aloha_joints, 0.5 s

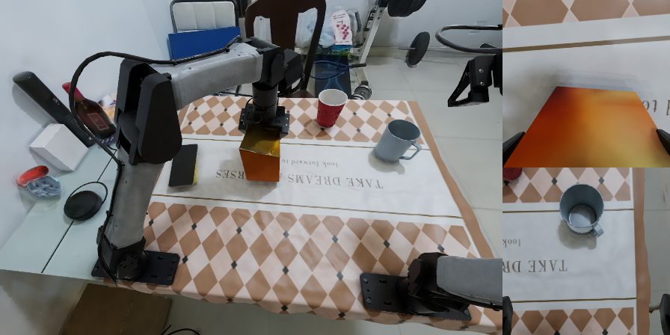R joints -13 77 98 -85 -5 -12, 270 -360 300, 45 -2 -89, -1 -100 2, 98. L joints -40 129 118 -74 -6 -37, 364 29 96, 14 2 -99, -5 -100 -3, 85. Camera -79 -3 552, 58 10 -81, 11 -99 -5
[-0.696, 2.245, 2.062, -1.293, -0.111, -0.646, 0.86, -0.235, 1.339, 1.707, -1.476, -0.091, -0.212, 1.00]

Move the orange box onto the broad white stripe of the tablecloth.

[-0.693, 2.249, 1.996, -1.216, -0.082, -0.638, 0.67, -0.235, 1.339, 1.707, -1.476, -0.091, -0.212, 1.00]
